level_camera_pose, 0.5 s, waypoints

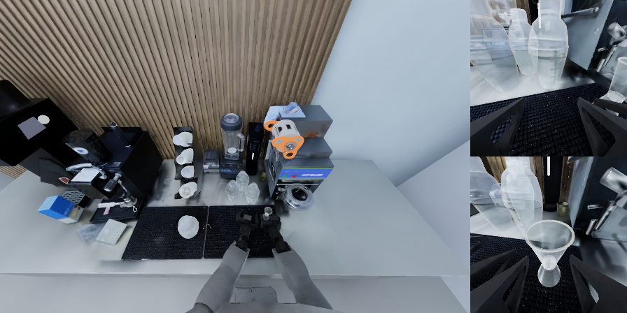R 197 906 349, -18 26 95, 98 0 18, 69. L 86 907 362, 28 18 94, 96 -1 -28, 89. Base. Camera 957, 0 73 69, 100 0 0
R549726337482526595598500518069 L521727341528518594596499472089 B500500500

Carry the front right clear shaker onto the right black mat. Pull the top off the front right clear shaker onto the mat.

R549722337482525595598500518074
